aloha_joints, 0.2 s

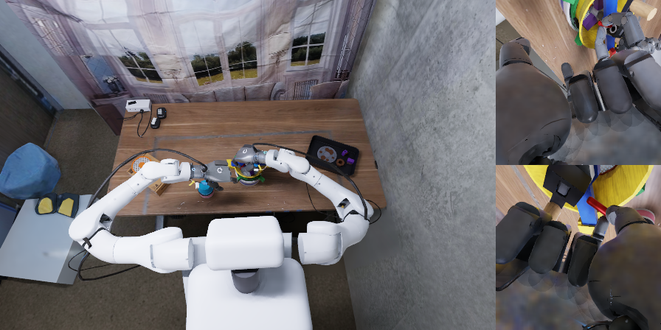R joints -29 -52 -43 -123 -36 10 40, 448 12 182, 8 7 -99, -73 -68 -10, 2, tips -42 -161 225, -44 -170 227, -17 -148 130, 6 -146 128, 25 -145 122. L joints 25 81 40 -131 35 -41 -9, 345 73 234, 28 -8 -96, 38 -90 18, 50, tips -84 136 220, -84 197 220, -37 148 124, -17 150 123, 3 155 118. Camera -130 -5 1335, 46 -2 -89, -5 -100 -1
[0.439, 1.409, 0.702, -2.281, 0.613, -0.708, -0.154, 0.53, -0.084, 0.136, 0.220, -0.084, 0.197, 0.220, -0.037, 0.148, 0.124, -0.017, 0.150, 0.123, 0.003, 0.155, 0.118, -0.504, -0.902, -0.757, -2.151, -0.636, 0.170, 0.691, 0.02, -0.042, -0.161, 0.225, -0.044, -0.170, 0.227, -0.017, -0.148, 0.130, 0.006, -0.146, 0.128, 0.025, -0.145, 0.122]

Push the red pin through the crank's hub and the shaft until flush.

[0.439, 1.409, 0.702, -2.281, 0.612, -0.708, -0.154, 0.56, -0.084, 0.137, 0.220, -0.084, 0.197, 0.220, -0.037, 0.148, 0.124, -0.017, 0.150, 0.123, 0.003, 0.155, 0.118, -0.514, -0.922, -0.741, -2.152, -0.610, 0.185, 0.673, 0.00, -0.042, -0.160, 0.226, -0.044, -0.170, 0.227, -0.017, -0.148, 0.130, 0.006, -0.146, 0.128, 0.025, -0.145, 0.122]
